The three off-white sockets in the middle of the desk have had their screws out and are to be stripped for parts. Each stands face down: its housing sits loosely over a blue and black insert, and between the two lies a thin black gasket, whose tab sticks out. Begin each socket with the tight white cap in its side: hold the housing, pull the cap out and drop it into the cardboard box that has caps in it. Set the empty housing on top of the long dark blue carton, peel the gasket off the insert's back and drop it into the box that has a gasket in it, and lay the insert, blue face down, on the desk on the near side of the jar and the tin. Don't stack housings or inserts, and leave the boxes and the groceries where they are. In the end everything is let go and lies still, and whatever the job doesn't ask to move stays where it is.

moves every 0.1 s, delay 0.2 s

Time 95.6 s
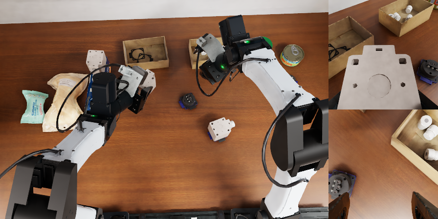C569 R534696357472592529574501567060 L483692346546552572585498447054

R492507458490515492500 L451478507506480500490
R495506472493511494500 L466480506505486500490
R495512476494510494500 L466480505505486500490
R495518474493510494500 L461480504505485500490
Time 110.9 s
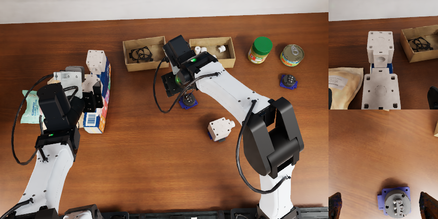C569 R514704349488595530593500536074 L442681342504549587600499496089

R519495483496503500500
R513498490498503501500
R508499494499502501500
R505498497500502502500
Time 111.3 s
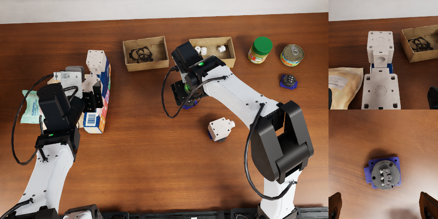C569 R521708342494598521594499533074 L442681342504549587600499496089

R503494500501502503500
R502495501501502503500
R501496502501501503500
R500498502501501503500
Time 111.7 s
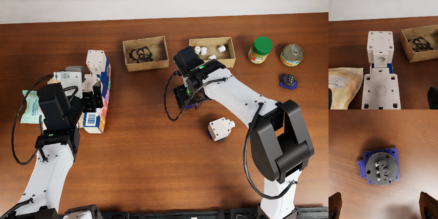C569 R523710340495598520595498532074 L442681342504549587600499496089

R501500501
R501502501
R501502501
hold
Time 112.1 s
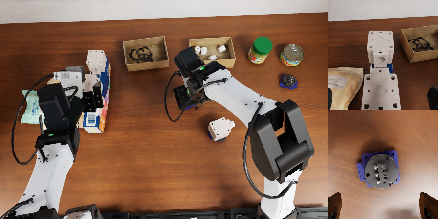C569 R523712341494598521595499532074 L442681342504549587600499496089

hold
hold
hold
hold
hold
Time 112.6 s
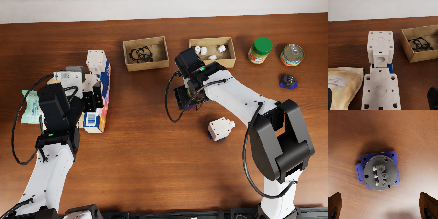C569 R523712341494597521595499531074 L442681342504549587600499496089

hold
R499505502
R499512504
R499517505
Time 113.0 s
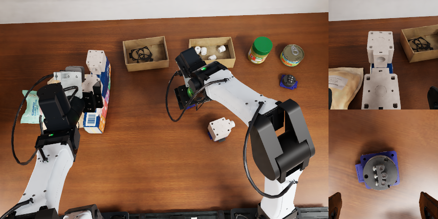C569 R523712341493597521595500531074 L442681342504549587600499496089

R500519503
R500515503
R500511503
R500510503
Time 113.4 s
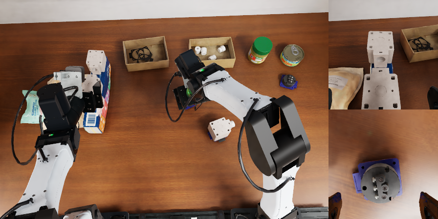C569 R522717343492597521595501531074 L442681342504549587600499496089

R500510503
R500509501
R500508501
R500508501
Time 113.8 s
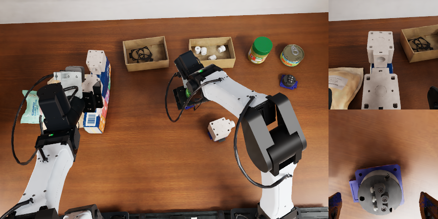C569 R522720344492597521595501531074 L442681342504549587600499496089

R500506501
R501504501
R501502500
R500502500
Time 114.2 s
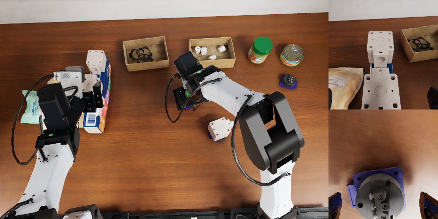C569 R522722344492597521595501531074 L442681342504549587600499496089

hold
hold
hold
hold
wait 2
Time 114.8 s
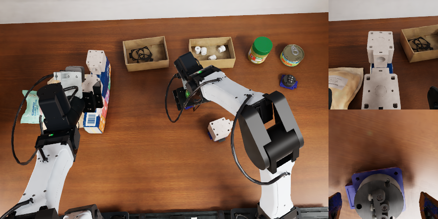C569 R522722344493598521595501531074 L442681342504549587600499496089

R500500500500500500460
R500500500500500500460
R500500500500500500477
R500500500500500500489
R500500500500500500489
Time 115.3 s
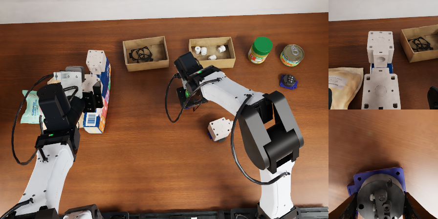C569 R522722344492597521595501531041 L442681342504549587600499496089

R500500500500500500489
R497487505503500501490
R495474510506500503490
R498459511506497503490
R502445511505494503490
R514428517507490504490
R524418523509486505490
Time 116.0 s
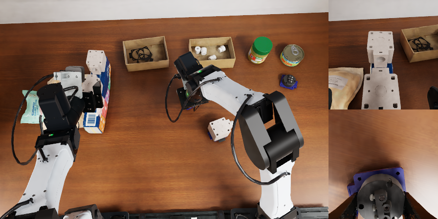C569 R523720343494598517595500532041 L442681342504549587600499496089

R517433521509488505490
R520452518509487504490
R525467513506486503490
R532472509504485502490
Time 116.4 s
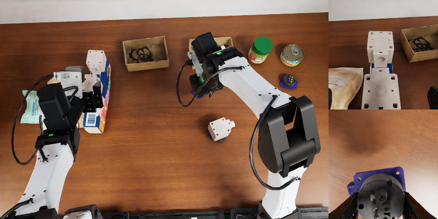C569 R532705349490598520592501540041 L442681342504549587600499496089

R526471510505488503490
R525471511507487503490
R527472512507486503490
R531473512507484503490
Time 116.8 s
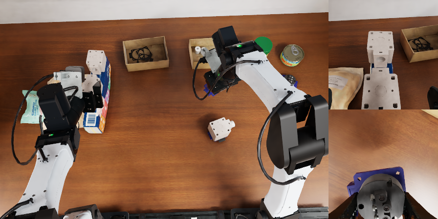C569 R543705350488598515587503548041 L442681342504549587600499496089

R525473512507487502490
R525474513507486502490
R528476514507485502490
R532480514506484502490
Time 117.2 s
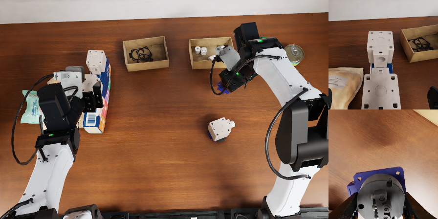C569 R554704352486598514582504557041 L442681342504549587600499496089

R527484512505487501490
R527489512504486501490
R529493511502485501490
R533493513503484501490
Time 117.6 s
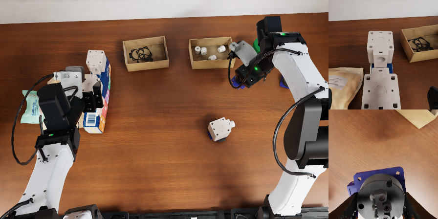C569 R566701355483597515575503566041 L442681342504549587600499496089

R527492512504488501490
R527494511504487501490
R529496511503486501490
R533500513503485501490
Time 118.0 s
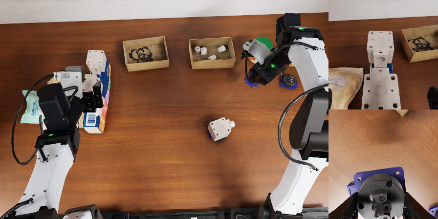C569 R577702358482597513568503573041 L442681342504549587600499496089

R527498510503488501490
R521507509504488501490
R515514509504488501490
R514520508503488501490
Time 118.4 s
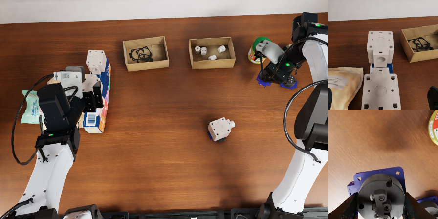C569 R588706359480598510561504579041 L442681342504549587600499496089

R509514507503491501490
R506511506503493501490
R502509506503494501490
R499512504502495501490
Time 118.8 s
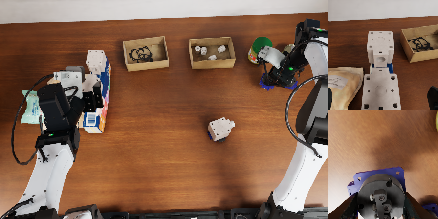C569 R591713361480598509553504585041 L442681342504549587600499496089

R499514501501496502490
R499512499500496502490
R498510498500497502490
R498509499
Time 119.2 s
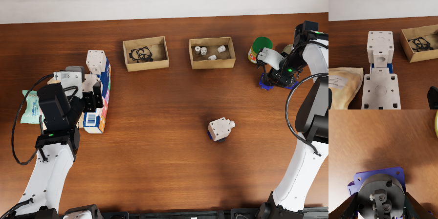C569 R592717362479597509549502587041 L442681342504549587600499496089

R498508499
R498508499
R498508499
R498505499
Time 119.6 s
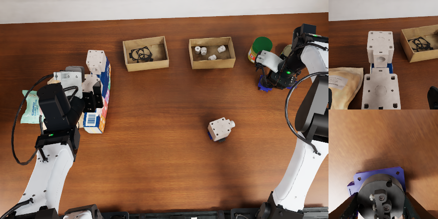C569 R592720362480597509548502587041 L442681342504549587600499496089

R498502499
hold
hold
hold
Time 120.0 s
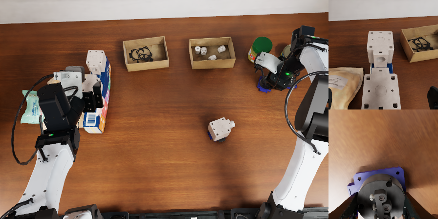C569 R591722362479597509548502588041 L442681342504549587600499496089

hold
hold
hold
hold
hold
